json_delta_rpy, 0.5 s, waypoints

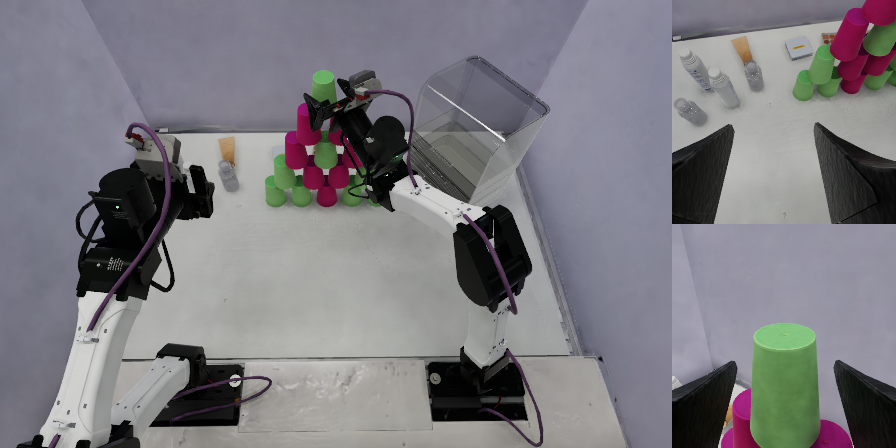R 498 18 392, 78 50 38, 54 -84 0, 78. L 294 265 346, 95 -14 -26, -14 -99 0, 66. Camera -168 1 946, 53 -1 -85, -1 -100 0

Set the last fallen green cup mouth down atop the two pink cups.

{"right": {"position": {"x": -67.0, "y": -42.5, "z": 18.8}, "rotation": {"roll": 1.4, "pitch": -1.9, "yaw": 0.0}}, "left": {"rotation": {"roll": 0.0, "pitch": -0.1, "yaw": 0.0}}}
